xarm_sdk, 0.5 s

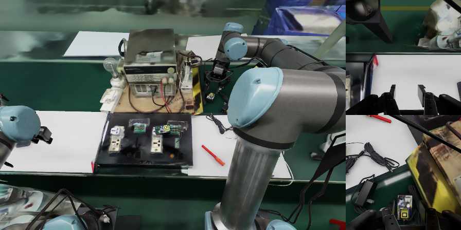R 650 -208 91, -26 12 -96, 40 92 0, 51. L 290 488 207, 0 1 -100, 1 100 1, 46. Camera 73 -3 755, 53 1 -85, 2 -100 0
right.set_servo_cartesian([649.9, -207.8, 91.5, 179.9, -16.6, 156.5])
right.set_gripper_position(491)
left.set_servo_cartesian([290.4, 488.5, 207.2, 179.7, 0.0, 179.7])
left.set_gripper_position(442)

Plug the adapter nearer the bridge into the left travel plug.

right.set_servo_cartesian([655.3, -211.5, 77.2, 179.7, -16.8, 157.3])
right.set_gripper_position(483)
left.set_servo_cartesian([290.4, 488.4, 207.2, 179.6, 0.0, 179.6])
left.set_gripper_position(433)
